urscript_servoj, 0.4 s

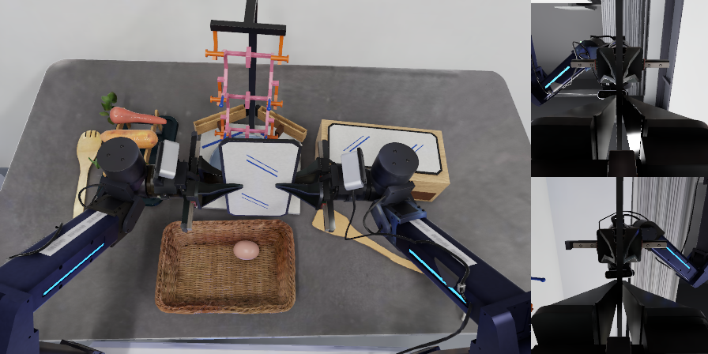R joints 16 87 50 36 -74 -2, 298 -40 287, -1 100 0, -100 -1 0, 4. L joints -17 87 49 39 73 0, 297 38 283, 1 -100 0, 100 1 0, 4. Camera -3 5 860, 48 -3 -88, 2 -100 4
servoj([0.2805, 1.5112, 0.8813, 0.6298, -1.2915, -0.0394]) # right
rq_move(243) # right
servoj([-0.2930, 1.5182, 0.8613, 0.6879, 1.2684, -0.0002]) # left
rq_move(244) # left

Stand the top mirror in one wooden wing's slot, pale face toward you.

servoj([0.2812, 1.5073, 0.8760, 0.6341, -1.2880, -0.0387]) # right
rq_move(168) # right
rq_move(255) # left
